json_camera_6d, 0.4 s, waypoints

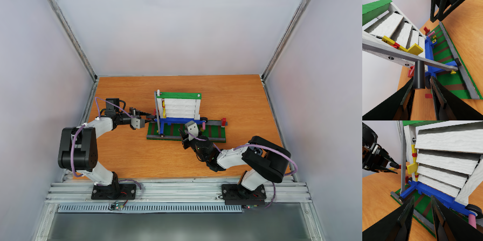R 11 41 920, -52 -61 60, 85 -46 27, 31. L -167 -16 957, 88 -7 47, -4 97 22, 28. Camera 944, 0 -52 -85
{"right": {"position": [0.011, 0.041, 0.920], "rotation": [-0.110, -0.648, -0.753, 0.846, -0.459, 0.271], "gripper": 0.031}, "left": {"position": [-0.167, -0.016, 0.957], "rotation": [0.473, 0.218, -0.853, -0.044, 0.974, 0.224], "gripper": 0.028}}

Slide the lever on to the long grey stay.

{"right": {"position": [0.011, 0.041, 0.920], "rotation": [-0.110, -0.648, -0.753, 0.846, -0.459, 0.271], "gripper": 0.031}, "left": {"position": [-0.147, -0.050, 0.970], "rotation": [0.312, 0.350, -0.883, -0.040, 0.934, 0.355], "gripper": 0.027}}
